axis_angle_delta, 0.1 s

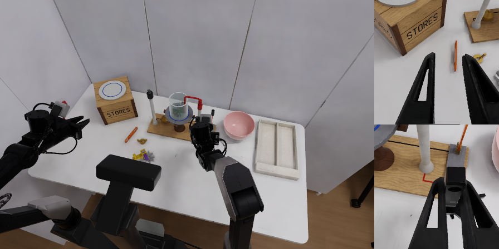R 420 -139 164, 85 10 -52, 14 -99 4, 12. L 283 299 277, 89 -17 -42, -18 -98 1, 28. Camera -138 -195 965, 57 14 -81, 24 -97 0

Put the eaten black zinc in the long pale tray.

right position: 2.5 -5.3 3.1; rotation: 0.18 -0.17 -0.97 6.2; gripper: 0.0
left position: 0.0 0.0 0.0; gripper: 2.9
